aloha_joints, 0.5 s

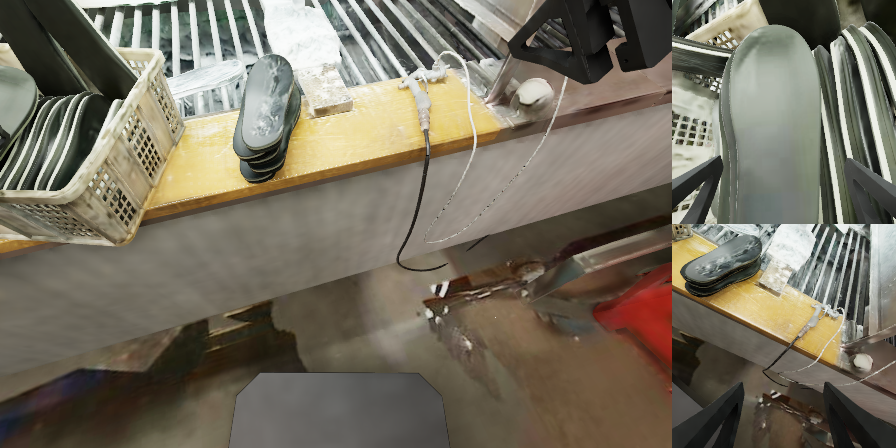R joints -74 50 57 -139 -55 -33 88, 491 -157 361, 71 25 -66, 58 -74 35, 62. L joints 14 -52 11 79 24 -22 -53, 585 601 159, 71 30 -64, -2 -90 -44, 97. Torso joints 80. Base. Camera 217 23 483, 52 -1 -85, 0 -100 1
[0.249, -0.906, 0.194, 1.381, 0.422, -0.385, -0.920, 0.97, -1.291, 0.875, 1.004, -2.425, -0.965, -0.572, 1.540, 0.62, 0.080, 0.000, 0.000, 0.000]

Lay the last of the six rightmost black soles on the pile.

[0.246, -0.905, 0.194, 1.367, 0.420, -0.385, -0.919, 0.99, -1.291, 0.875, 1.004, -2.425, -0.965, -0.572, 1.540, 0.62, 0.080, 0.000, 0.000, 0.000]
